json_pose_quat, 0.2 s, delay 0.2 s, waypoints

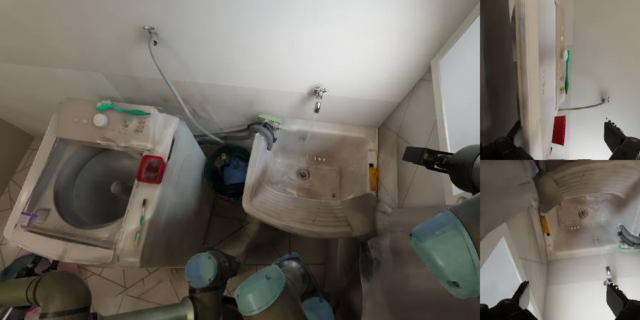R 387 -264 1038, 46 3 -89, -1 100 3, 87. L -153 773 592, 100 -3 -1, 1 0 100, 88. Camera 98 -8 1525, 34 22 -92, 33 -94 -10
{"right": {"position": [0.387, -0.264, 1.038], "rotation": [0.238, -0.001, 0.971, 0.014], "gripper": 0.087}, "left": {"position": [-0.153, 0.773, 0.592], "rotation": [0.506, 0.510, 0.495, 0.489], "gripper": 0.088}}

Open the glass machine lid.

{"left": {"position": [-0.152, 0.774, 0.628], "rotation": [0.505, 0.510, 0.495, 0.489]}}
